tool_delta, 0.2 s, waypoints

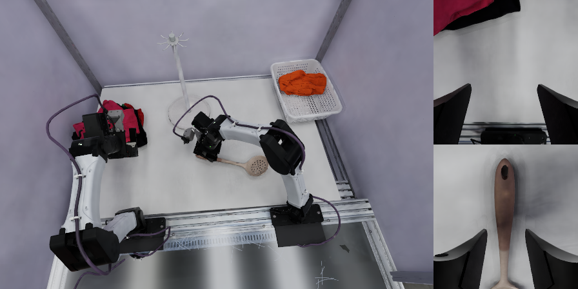R -34 895 442, -29 95 5, 22 1 98, 46. L -351 741 383, -5 83 56, 100 1 8, 83. Camera 932, -1 87 48, 100 1 0

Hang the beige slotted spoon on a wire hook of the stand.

R504499512500501500499 L500500500500498499501
